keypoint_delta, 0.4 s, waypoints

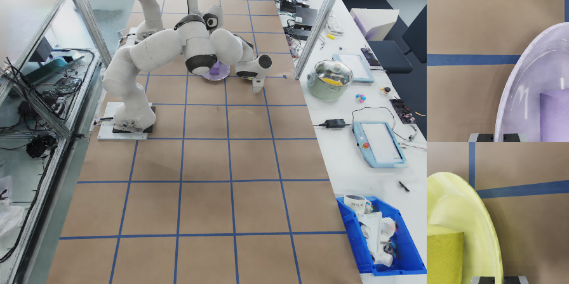R 270 966 1069, -2 86 52, 2 52 -86, 6. L 40 962 1261, -1 91 -42, 0 -42 -91, 7. Camera 1010, 3 85 53, 100 -3 0

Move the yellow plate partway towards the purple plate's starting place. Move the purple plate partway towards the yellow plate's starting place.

R506503503503494514503515475 L512510492504490479502509519
